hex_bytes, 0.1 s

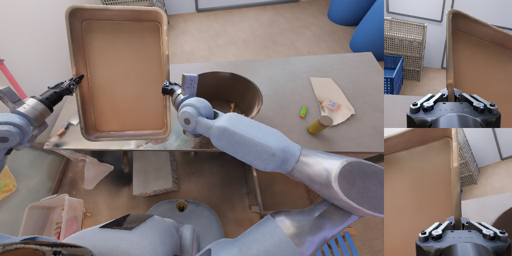R -163 478 458, -44 40 81, 86 44 25, 12. L -496 408 459, 20 29 94, 97 -16 -16, 12. Camera 1380, -11 89 44, 99 12 0

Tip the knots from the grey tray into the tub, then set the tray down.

7D97F48257FA7EE7FEFFF7CA7CC8168047E57EDFFF
